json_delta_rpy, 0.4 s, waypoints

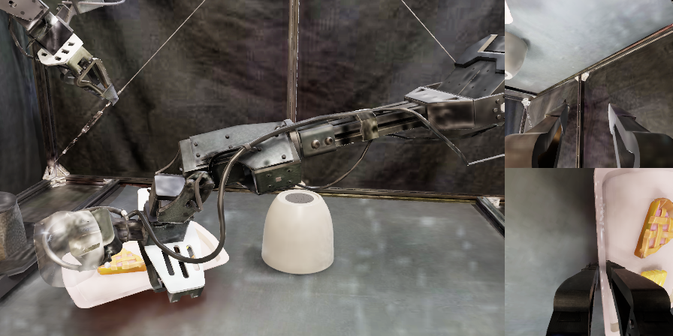R -79 150 63, 34 37 -86, 73 47 49, 5. L 162 311 270, 50 -49 -71, 71 71 0, 39. Camera -573 -47 392, 94 13 -31, 14 -99 0

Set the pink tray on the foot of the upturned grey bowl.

{"right": {"position": {"x": -0.2, "y": 6.0, "z": 25.7}, "rotation": {"roll": 2.5, "pitch": 0.1, "yaw": 0.2}, "grip": 0.00}, "left": {"position": {"x": 0.1, "y": -0.1, "z": 0.1}, "rotation": {"roll": -0.1, "pitch": 0.0, "yaw": 0.1}, "grip": 0.63}}
